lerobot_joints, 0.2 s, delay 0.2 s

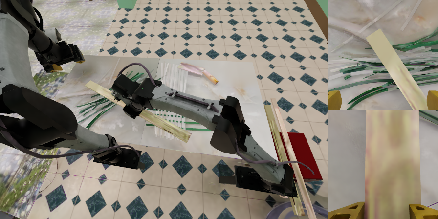R joints 70 145 138 -52 2 2, 206 263 96, 19 47 -86, 93 -37 0, 32. L joints 33 85 99 -78 0 -1, 276 489 285, 36 25 -90, 57 -82 0, 70. Camera -55 36 619, 46 14 -88, 16 -98 -7
{"right_j1.pos": 70.5, "right_j2.pos": 145.1, "right_j3.pos": 137.9, "right_j4.pos": -52.5, "right_j5.pos": 1.7, "right_j6.pos": 2.1, "right_grip.pos": 34, "left_j1.pos": 32.5, "left_j2.pos": 85.5, "left_j3.pos": 99.0, "left_j4.pos": -77.6, "left_j5.pos": -0.3, "left_j6.pos": -1.5, "left_grip.pos": 75}

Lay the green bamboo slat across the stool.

{"right_j1.pos": 70.5, "right_j2.pos": 144.5, "right_j3.pos": 137.6, "right_j4.pos": -52.6, "right_j5.pos": 1.7, "right_j6.pos": 2.1, "right_grip.pos": 0, "left_j1.pos": 32.5, "left_j2.pos": 85.5, "left_j3.pos": 99.0, "left_j4.pos": -77.6, "left_j5.pos": -0.3, "left_j6.pos": -1.5, "left_grip.pos": 75}
